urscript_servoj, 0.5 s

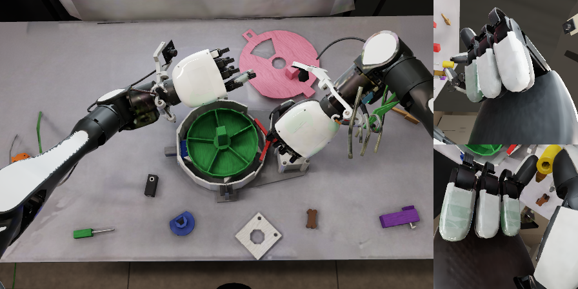R joints -12 -76 102 -124 94 -32, 446 -136 110, 11 -9 -99, 60 -79 14, 16, tips 33 90 71, 37 51 76, 25 72 2, 41 69 -11, 56 66 -23. L joints 35 -89 106 42 -69 48, 542 -4 136, 7 -64 -77, 8 -76 64, 74, tips 24 -124 76, 30 -27 86, 11 -76 7, 25 -76 -5, 41 -76 -18. Camera 149 -4 856, 33 4 -94, 1 -100 -3
servoj([-0.2016, -1.3301, 1.7814, -2.1691, 1.6454, -0.5499]) # right
rq_move(210) # right
set_thumb([0.033, 0.090, 0.071]) # right
set_index([0.037, 0.051, 0.076]) # right
set_middle([0.025, 0.072, 0.002]) # right
set_ring([0.041, 0.069, -0.011]) # right
set_little([0.056, 0.066, -0.023]) # right
servoj([0.6143, -1.5467, 1.8429, 0.7415, -1.2026, 0.8344]) # left
rq_move(58) # left
set_thumb([0.024, -0.124, 0.076]) # left
set_index([0.030, -0.027, 0.086]) # left
set_middle([0.011, -0.076, 0.007]) # left
set_ring([0.025, -0.076, -0.005]) # left
set_little([0.041, -0.076, -0.018]) # left

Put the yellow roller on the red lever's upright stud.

servoj([-0.2541, -1.3595, 1.8276, -2.1405, 1.6399, -0.5936]) # right
rq_move(255) # right
rq_move(40) # left
set_thumb([0.025, -0.123, 0.076]) # left
set_index([0.030, -0.028, 0.085]) # left
